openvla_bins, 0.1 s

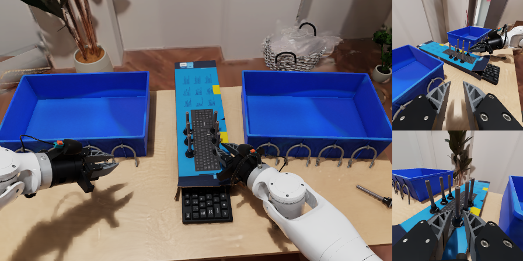R 69 52 887, -54 -43 73, 83 -44 35, 23. L -206 75 765, 69 -7 72, 59 63 -50, 22. Camera 796, 0 -62 -78

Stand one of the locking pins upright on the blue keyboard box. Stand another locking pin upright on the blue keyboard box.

138 132 124 122 133 125 70 128 128 128 128 128 128 70
